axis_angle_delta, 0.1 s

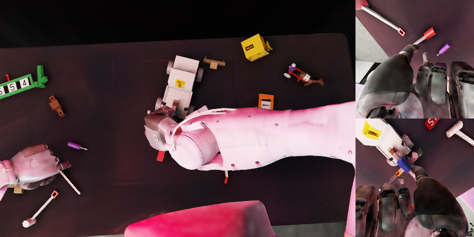R 397 32 108, 47 -19 -86, -36 -93 1, 35, tips -54 -66 200, -49 -110 200, -28 -75 101, -8 -76 93, 11 -84 84. L 312 356 58, -1 0 -100, 63 -78 0, 20, tips -46 80 194, -45 108 192, -28 79 97, -7 80 91, 12 87 82. Camera 240 24 946, 20 -2 -98, -11 -99 0

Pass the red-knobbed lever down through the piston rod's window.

right position: 0.0 0.0 0.0; gripper: 3.7; thumb: 0.0 -0.1 0.0; index: 0.0 0.1 0.0
left position: 0.0 0.2 -0.3; rotation: 0.40 -0.39 -0.83 1.3; gripper: 2.3; thumb: 0.0 0.1 0.0; index: 0.0 -0.1 0.0; middle: 0.0 0.0 0.0; ring: 0.0 0.0 0.0
